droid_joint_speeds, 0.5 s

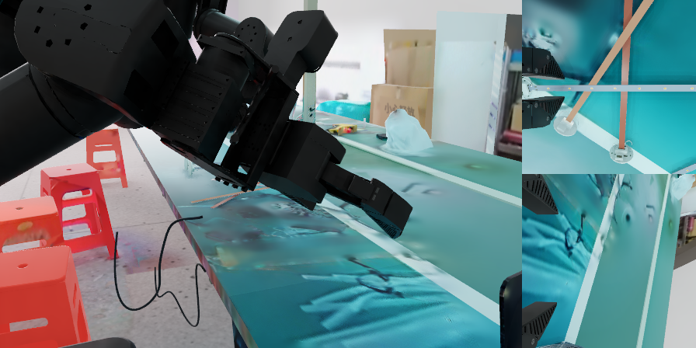R joints 28 -21 -50 -134 -9 53 62, 366 -451 154, 74 30 -60, 37 -93 -1, 108. L joints 92 170 72 -73 -61 -64 -56, 506 81 41, 41 19 -89, 69 57 44, 24. Camera 85 -878 340, 34 91 -26, 94 -35 0

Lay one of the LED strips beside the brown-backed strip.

[0.00, 0.00, 0.00, 0.00, 0.00, 0.00, 0.00, 0.00, 0.05, 0.01, 0.03, 0.05, -0.10, -0.02, 0.05, 0.78]
